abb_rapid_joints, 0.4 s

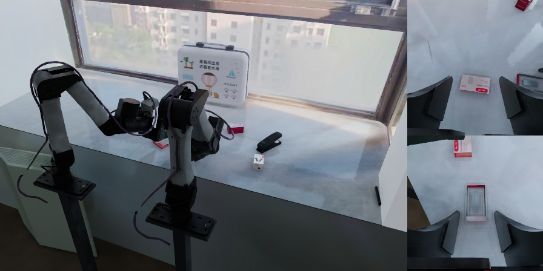R joints 0 91 28 13 -49 -41, 299 -121 19, 43 75 -51, 86 -50 -1, 64. L joints -35 92 27 44 -14 -6, 349 33 69, 88 -32 -35, -34 -94 1, 86. Camera -645 -562 794, 78 31 -55, 37 -93 0
T_ROB_R: MoveAbsJ [-0.5,90.8,27.7,13.0,-49.0,-41.5], vmax, fine, tool0;
T_ROB_R: g_MoveTo 63.8;
T_ROB_L: MoveAbsJ [-34.6,91.8,27.3,43.6,-13.6,-6.1], vmax, fine, tool0;
T_ROB_L: g_MoveTo 85.8;

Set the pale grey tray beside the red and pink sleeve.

T_ROB_R: MoveAbsJ [-0.5,90.8,27.6,13.0,-49.0,-41.5], vmax, fine, tool0;
T_ROB_R: g_MoveTo 64.6;
T_ROB_L: MoveAbsJ [-36.7,92.6,44.1,7.0,-27.6,-22.1], vmax, fine, tool0;
T_ROB_L: g_MoveTo 86.8;
